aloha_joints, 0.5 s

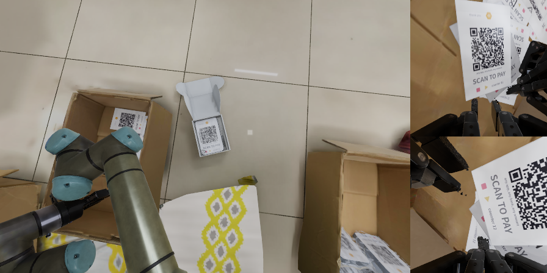R joints 124 -40 61 -81 -92 -257, 465 249 26, -40 -31 -87, 82 30 -48, 0. L joints 106 -81 135 -153 -120 162, 408 328 61, 25 -45 -85, 47 -72 52, 21. Camera 548 -55 711, 14 1 -99, 2 -100 -1
[1.850, -1.409, 2.357, -2.662, -2.098, 2.835, 0.24, 2.160, -0.696, 1.064, -1.415, -1.608, -4.492, 0.00]

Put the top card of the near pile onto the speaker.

[1.850, -1.409, 2.357, -2.662, -2.098, 2.835, 0.24, 2.161, -0.683, 1.066, -1.425, -1.605, -4.491, 0.00]
